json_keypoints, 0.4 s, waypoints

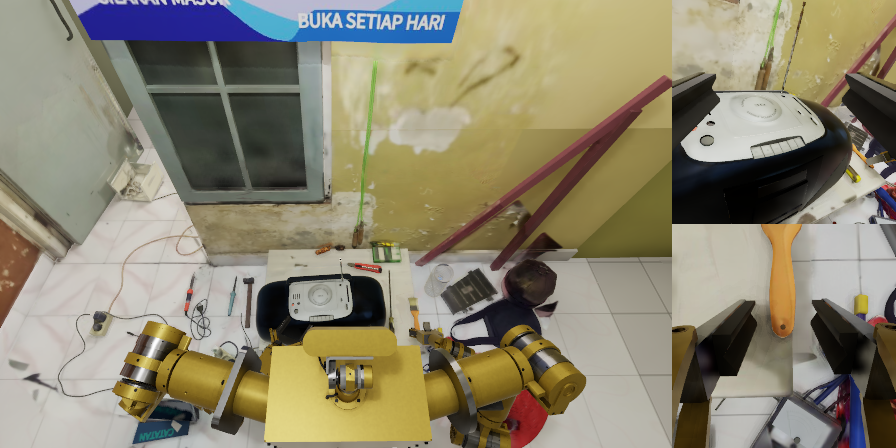R 326 -357 205, 45 0 -89, 0 -100 0, 43. L 268 143 497, 86 -50 -13, -45 -85 28, 87. Camera -183 32 1787, 56 -1 -83, -1 -100 1
{"right": {"points": [272.0, -356.9, 312.4, 325.8, -325.7, 204.9, 325.7, -388.9, 205.1]}, "left": {"points": [165.8, 203.2, 513.2, 244.3, 97.9, 512.0, 292.6, 188.5, 482.5]}}

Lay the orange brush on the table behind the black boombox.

{"right": {"points": [276.8, -354.8, 296.8, 331.0, -344.9, 189.7, 330.8, -364.9, 189.7]}, "left": {"points": [165.8, 203.2, 512.9, 243.9, 97.2, 512.2, 293.1, 189.2, 482.3]}}
